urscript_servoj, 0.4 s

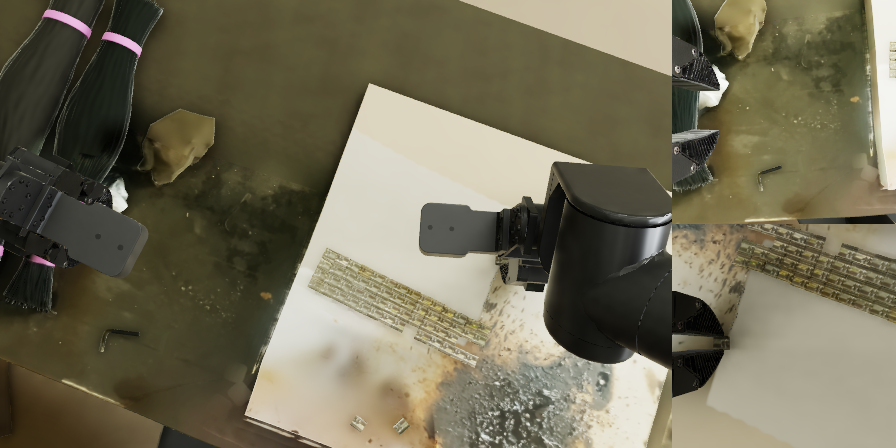R joints -84 -29 122 -91 -33 43 34, 428 -169 50, 0 -1 -100, 99 15 0, 11. L joints -29 70 -53 -123 -18 34 -73, 344 292 150, -1 -8 -100, -98 22 0, 36. Camera 285 9 977, 15 3 -99, 23 -97 0
servoj([-1.4693, -0.5140, 2.1317, -1.5812, -0.5805, 0.7579, 0.5948]) # right
rq_move(229) # right
servoj([-0.5126, 1.2133, -0.9262, -2.1409, -0.3058, 0.5978, -1.2736]) # left
rq_move(168) # left

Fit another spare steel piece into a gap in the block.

servoj([-1.2952, -0.7344, 1.8799, -1.9382, -0.9655, 1.1664, 0.1160]) # right
rq_move(255) # right
